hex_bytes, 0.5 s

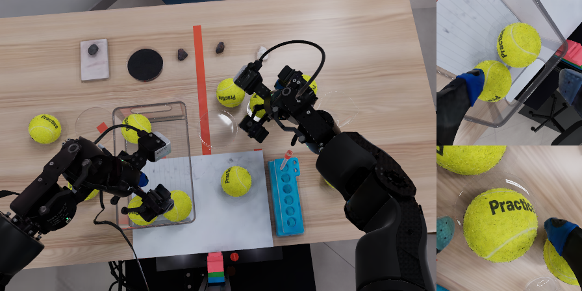R 104 778 272, -14 94 31, 62 -17 77, 91. L -119 702 69, 40 90 -15, 69 -40 -60, 73. Camera 816, 0 97 22, 100 0 0

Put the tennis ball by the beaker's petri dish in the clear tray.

8008008007D88077F97107C76F96E79008A76FD00C
